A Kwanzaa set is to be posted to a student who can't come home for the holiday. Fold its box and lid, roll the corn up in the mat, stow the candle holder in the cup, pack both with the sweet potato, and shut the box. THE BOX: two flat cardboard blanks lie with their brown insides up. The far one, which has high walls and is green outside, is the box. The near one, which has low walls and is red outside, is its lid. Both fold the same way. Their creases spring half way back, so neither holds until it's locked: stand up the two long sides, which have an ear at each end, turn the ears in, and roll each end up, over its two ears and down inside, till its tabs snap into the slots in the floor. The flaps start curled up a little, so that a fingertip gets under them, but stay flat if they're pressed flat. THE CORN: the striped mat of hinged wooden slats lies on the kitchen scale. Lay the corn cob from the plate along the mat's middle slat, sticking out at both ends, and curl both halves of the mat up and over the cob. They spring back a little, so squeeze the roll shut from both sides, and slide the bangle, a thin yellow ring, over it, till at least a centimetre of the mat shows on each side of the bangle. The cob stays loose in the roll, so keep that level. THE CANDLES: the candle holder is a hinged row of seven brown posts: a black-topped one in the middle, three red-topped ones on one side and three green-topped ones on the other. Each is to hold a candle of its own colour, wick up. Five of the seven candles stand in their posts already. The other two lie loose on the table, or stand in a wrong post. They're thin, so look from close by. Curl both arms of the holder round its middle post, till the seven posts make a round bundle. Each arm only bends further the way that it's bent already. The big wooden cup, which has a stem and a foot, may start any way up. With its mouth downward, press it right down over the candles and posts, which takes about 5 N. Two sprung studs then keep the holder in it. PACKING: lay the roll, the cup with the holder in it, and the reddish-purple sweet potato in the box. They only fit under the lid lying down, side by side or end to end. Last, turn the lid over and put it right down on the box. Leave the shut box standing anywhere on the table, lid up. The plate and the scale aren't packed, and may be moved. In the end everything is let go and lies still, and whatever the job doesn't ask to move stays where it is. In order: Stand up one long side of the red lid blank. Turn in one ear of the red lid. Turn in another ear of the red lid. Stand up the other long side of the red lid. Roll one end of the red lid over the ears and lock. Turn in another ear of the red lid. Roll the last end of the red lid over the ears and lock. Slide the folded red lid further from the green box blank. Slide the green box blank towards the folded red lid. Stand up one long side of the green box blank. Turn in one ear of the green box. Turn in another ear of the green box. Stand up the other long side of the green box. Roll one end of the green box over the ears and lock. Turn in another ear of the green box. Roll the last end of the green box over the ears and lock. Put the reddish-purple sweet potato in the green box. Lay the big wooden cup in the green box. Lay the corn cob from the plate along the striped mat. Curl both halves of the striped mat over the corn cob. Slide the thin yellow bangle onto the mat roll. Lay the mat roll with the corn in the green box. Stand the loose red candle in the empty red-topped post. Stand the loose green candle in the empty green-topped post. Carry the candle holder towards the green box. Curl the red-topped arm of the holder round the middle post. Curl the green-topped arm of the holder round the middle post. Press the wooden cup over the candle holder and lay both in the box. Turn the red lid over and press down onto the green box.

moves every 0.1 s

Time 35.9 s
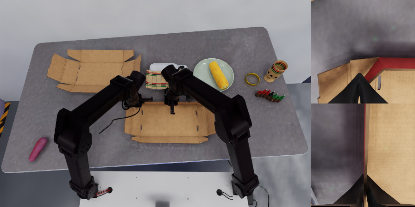C565 R506715344473596503497502400002 L468712341500599514600500499000

L504491476505501499500
L496484472509502498500
L495484481509501498500
R501502500 L497491481510503498500
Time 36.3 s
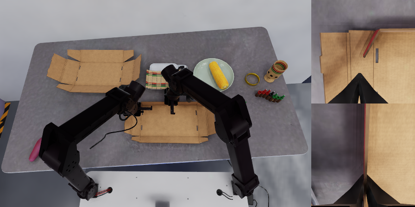C565 R506715344473596503497502400002 L467708331502598522600499496000

L498498472510505498500
L499497466511507497500
L500496468512507496500
L500496469513507497500
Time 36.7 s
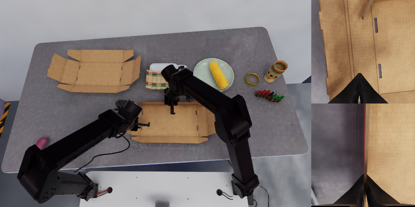C565 R506715344472596503497502400002 L466708317506594533599498487000

L500496468513507497500
L501497482508504497500
L500497482508504497500
L500497474510505497500
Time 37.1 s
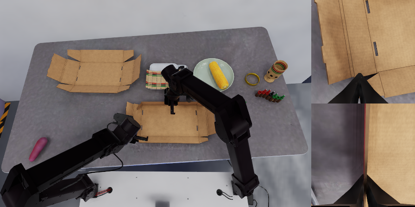C565 R506715344472596503497502400002 L466707309510590542598498480000

L499497467511507497500
L499505470515504495500
L499513472517502493500
L501509485513500494500
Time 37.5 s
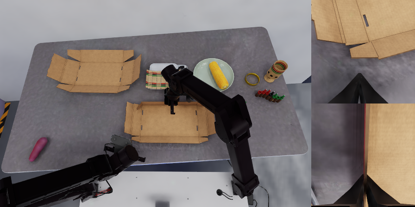C565 R506715344472596503497502400002 L465710294517582555595500470000

L504509500512498493500
L505514507513498493500
L504511516510499494500
L507499525507499494500
